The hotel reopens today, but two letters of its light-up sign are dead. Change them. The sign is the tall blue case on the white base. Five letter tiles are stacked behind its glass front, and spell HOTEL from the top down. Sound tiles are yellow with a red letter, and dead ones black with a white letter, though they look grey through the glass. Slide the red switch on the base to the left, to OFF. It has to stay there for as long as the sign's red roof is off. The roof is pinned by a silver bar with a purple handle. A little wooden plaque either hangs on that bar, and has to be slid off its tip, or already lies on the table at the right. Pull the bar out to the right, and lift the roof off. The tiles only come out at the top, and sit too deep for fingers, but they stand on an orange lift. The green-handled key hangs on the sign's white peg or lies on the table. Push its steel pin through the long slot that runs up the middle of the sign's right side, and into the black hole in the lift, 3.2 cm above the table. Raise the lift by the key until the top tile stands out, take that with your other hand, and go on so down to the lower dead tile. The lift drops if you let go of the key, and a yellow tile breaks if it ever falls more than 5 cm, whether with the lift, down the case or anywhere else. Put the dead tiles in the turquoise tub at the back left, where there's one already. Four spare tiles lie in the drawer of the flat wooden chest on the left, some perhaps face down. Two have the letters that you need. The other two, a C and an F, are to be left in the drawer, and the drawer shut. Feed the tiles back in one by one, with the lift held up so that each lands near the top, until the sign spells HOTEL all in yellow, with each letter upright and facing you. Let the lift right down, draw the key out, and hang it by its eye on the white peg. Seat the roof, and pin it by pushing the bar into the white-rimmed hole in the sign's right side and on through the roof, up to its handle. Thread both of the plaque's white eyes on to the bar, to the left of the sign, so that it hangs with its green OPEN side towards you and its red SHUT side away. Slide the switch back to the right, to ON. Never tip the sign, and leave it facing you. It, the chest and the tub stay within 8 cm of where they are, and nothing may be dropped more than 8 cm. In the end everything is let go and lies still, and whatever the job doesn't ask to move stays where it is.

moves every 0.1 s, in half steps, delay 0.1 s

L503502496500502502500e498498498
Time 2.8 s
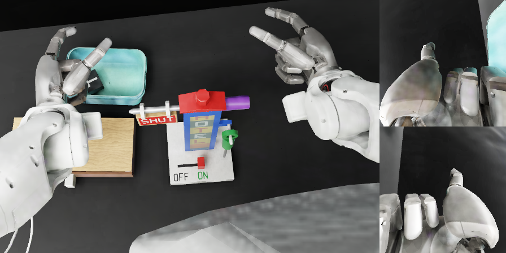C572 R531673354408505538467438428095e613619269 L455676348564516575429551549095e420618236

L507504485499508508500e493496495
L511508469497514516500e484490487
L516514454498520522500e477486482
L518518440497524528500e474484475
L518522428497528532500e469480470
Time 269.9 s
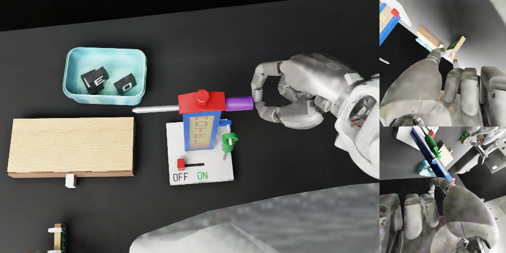C572 R525657313439579496507500400000e632597260 L439702252506574567400499509034e466632143

L498504498
hold
hold
hold
L501512504
L503522509500496500500
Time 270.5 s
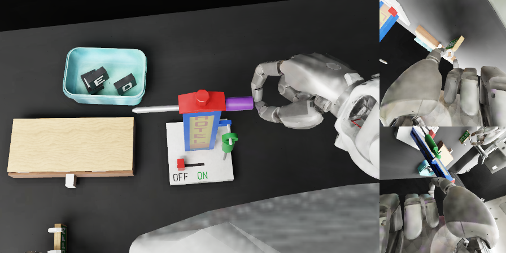C572 R525657313439579496507500400000e632597260 L439704252505575566400500508034e468634144

L502522513
L500522510
L500520510
L500520510
L501520508
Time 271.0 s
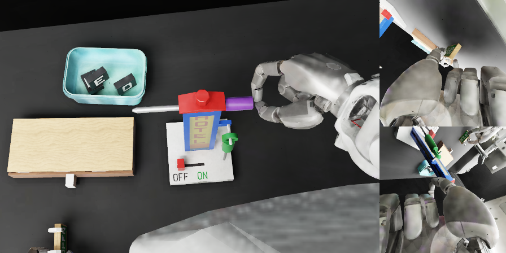C572 R525657313439579496507500400000e632597260 L439710255504575567400500506034e469637147

L501512506
L502504502500498500473
L500500500500498500473
L500500500500500500491
hold
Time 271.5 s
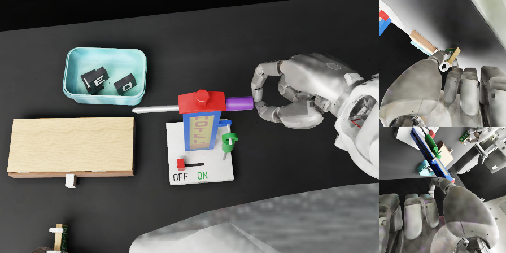C572 R525657313439579496507500400000e632597260 L439711255503575567400500506009e469638148

hold
hold
L500460500
L500420500
L498448498
L500488498
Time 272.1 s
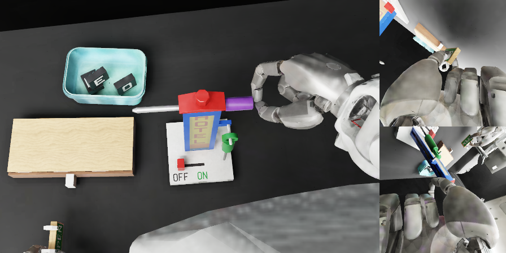C572 R525657313439579496507500400000e631597261 L439701255504574567400500506009e469636146

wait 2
R498500500
R494500501
R494500501
R494500499
R494500499
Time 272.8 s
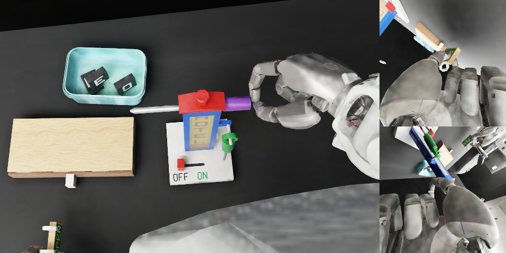C572 R524657313439579496507500400000e631597261 L439701255504574567400500506009e469635145

R494500499
R494500499
R494500499
R500500500
R500500500
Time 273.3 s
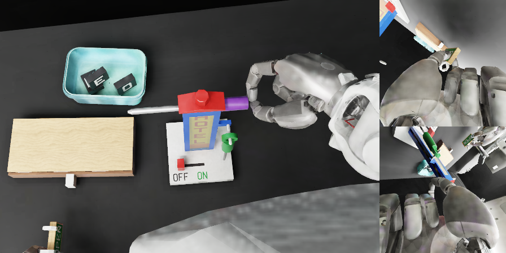C572 R524657313439579496506500400000e630597262 L439701255504574567400500506009e469635145

R500500498
hold
hold
R506494501 L503494509500508500500
R514490500 L507488519500516500500
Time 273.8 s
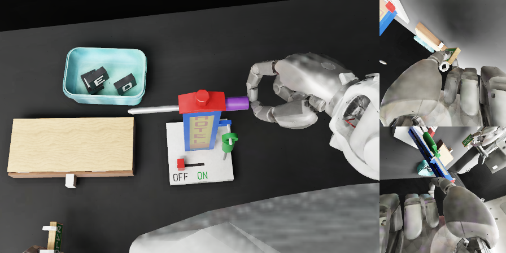C572 R524656313439579496507500400000e631597261 L440701256505575566400500508009e468635145

R518488503 L508484522502518500500
R516488503 L508482522502518500500
R510492502 L504490513500512500500
R510494502 L504490515500512500500e502504502
R512492500 L507486519500516500500e499504504
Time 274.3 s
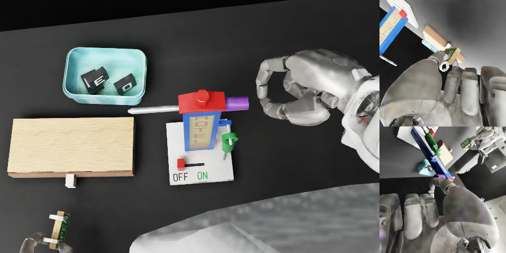C572 R527654313439579496507500400000e633595259 L442698261515574565403500522009e463635145

R512490500 L508484522502518498500
R512490502 L508484522502518498500
R508494501 L504490513500512500500
R506496499500500500540 L504490515500512500500
R508496499500500500540 L507486519500516500500
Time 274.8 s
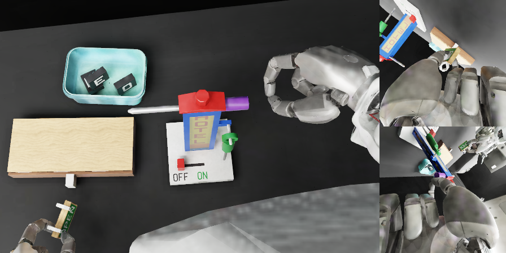C572 R530652313439579496507500400013e635594256 L444694265525574563407501536009e459635147

R508496499500500500535 L508482522502518500500
R509494497500500500514 L508482522502520500500
R504496499500500500507 L504490515500512500500
R506498501 L504490515500510500500
R508496499 L509486520500516500500
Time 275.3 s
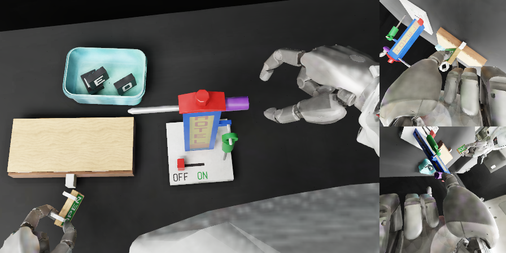C572 R532651313439579496507500400047e636594255 L446691270533574559412501548009e452636149

R509494497 L508482522502520500500
R509494497 L508482522502520500500
R504496499 L504490513500510500500
R504498501 L504490515500510500500
R506496499 L507486519500516500500
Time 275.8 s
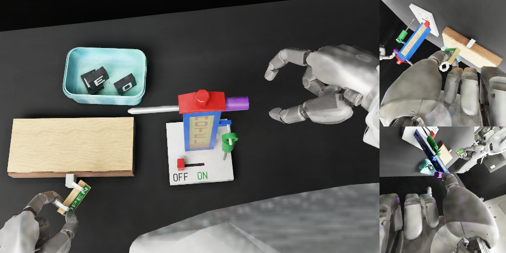C572 R533650312439579496507500400047e637593253 L448688274542573554420501560009e446636153

R508494499 L508482524502520500500
R508494499 L508484524502520500500
R506498499 L504490513500512500500
R506498499 L504490513500510500500
R507496497 L507486519500516500500
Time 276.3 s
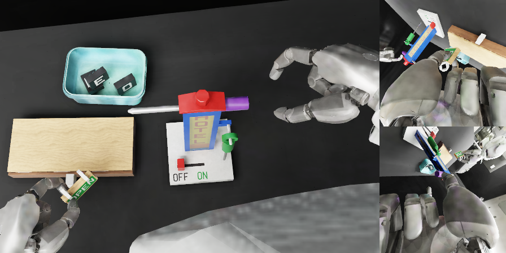C572 R535649312439579496507500400047e638593251 L450684279549573547430501571009e440637157

R509494497 L508482524500520500500
R508494499 L508482524502520500500
R506496501 L504490513502510500500
R504496499 L504490513500510500500
R507496497 L509486520500516498500
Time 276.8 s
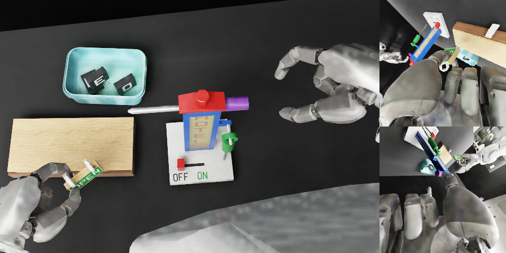C572 R537648312439579496507500400047e639592249 L452681284555573540441501581009e434637163

R508496499 L508482524502520500500
R508494499 L506482521500520500500
R504496499 L504488515500510500500
R504498499 L504490515502510500500
R504498499 L507488517500516500500
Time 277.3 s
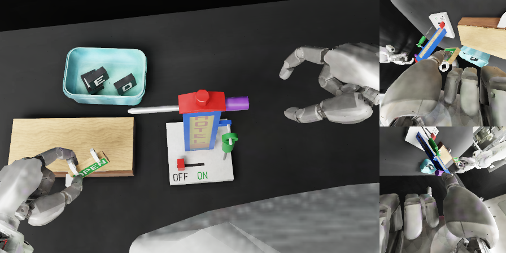C572 R538647312439579496507500400047e640592248 L454678288561573532453501588009e429637170

L506482521500518500500
L508482524502518500500
L505488517502512500500
L504488515500512498500
L507486517500518498500
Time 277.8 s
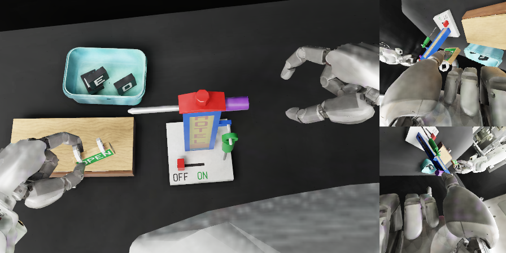C572 R539647311439579496507500400047e640592248 L456674293565572523466501594009e425637178

L508482524502518500500
L508482524502518500500
L504488515500512500500
L502488513500510500500
L506488515500512500500
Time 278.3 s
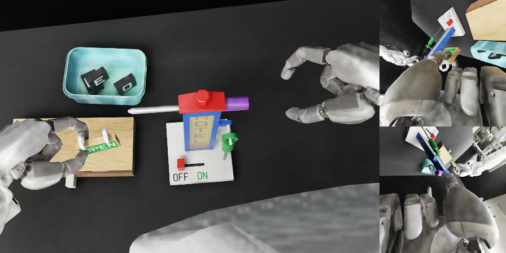C572 R539647311439579496507500400047e640592248 L458671297568572513480501598009e422637187

L505486517502512500500
L506488515502512500500
L504490513500512500500
L504490513500510500500
L502492511502506500500
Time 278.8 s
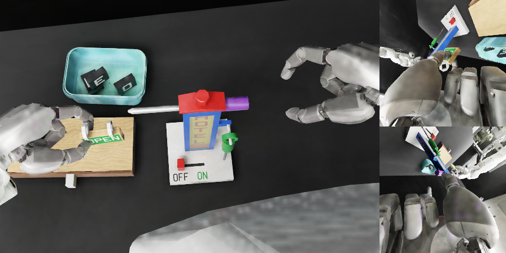C572 R539647311439579496507500400047e640592248 L459668301569572506491500600009e420636194

L503492509500506498500
L503494509500508498500e489490518
L503492509502506500500e489488518
L501492508502506500500
L503494509
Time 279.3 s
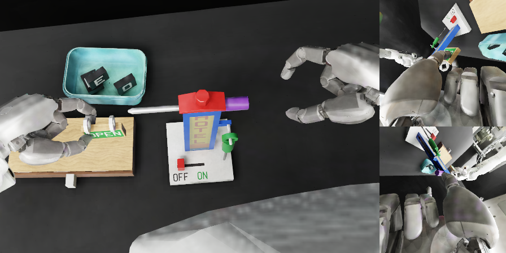C572 R539647311439579496507500400047e640592248 L460667303570572503497500600009e419635198

L501494508500504500500
L501496506500506500500
L501494504
L503494505500504500500
L503496507e490488512
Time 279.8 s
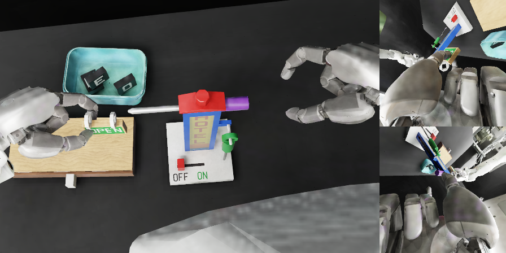C572 R539647311439579496507500400047e640592248 L460666304570572500501500600009e418634201

L501496506500504500500e490486512
L497494506500504500500
L501494506500506500500
L503496507
L503496507502504500500
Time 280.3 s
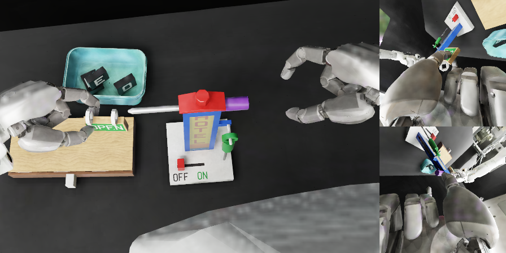C572 R539647311439579496507500400047e640592248 L461665306570572497505500600009e417632204

L501496504
L500496502e491490505
Le491490503
hold
hold
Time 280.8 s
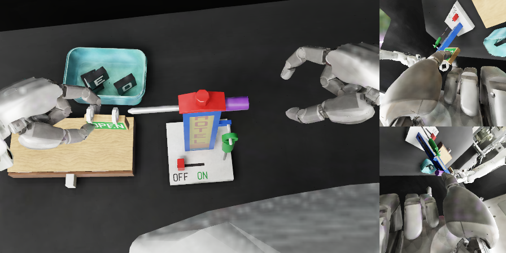C572 R539647311439579496507500400047e640592248 L461664306569572496506500600009e416632205

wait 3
L511500504500492502500
L523500508499482504500
L516502503500488502500
L512502500
L516500501
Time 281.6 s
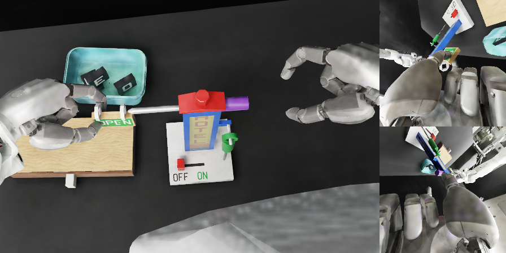C572 R539647311439579496507500400047e640592248 L464664307568573502498500600009e418633204

L520500501
L520500501
L522500502
L522500502
L522500502
